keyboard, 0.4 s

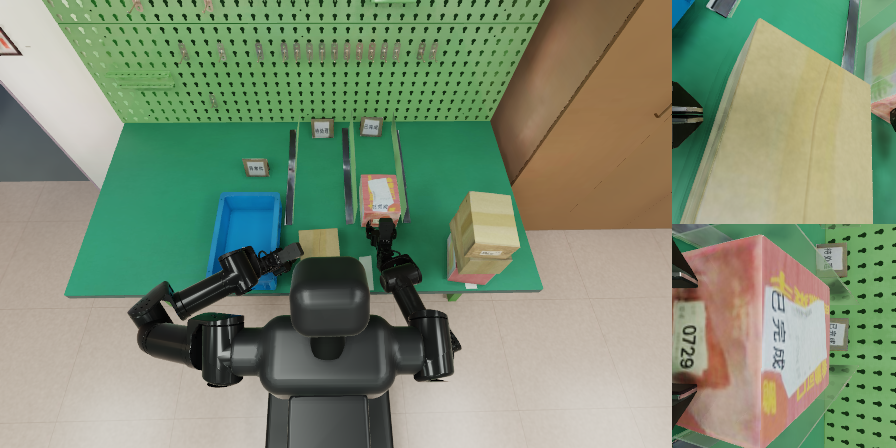R 191 1285 754, 0 38 93, 100 0 0, 73. L -145 1257 582, 41 77 49, 42 32 -85, 0. Camera 1337, 1 86 50, 100 -1 0

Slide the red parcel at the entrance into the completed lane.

R> d1 w13
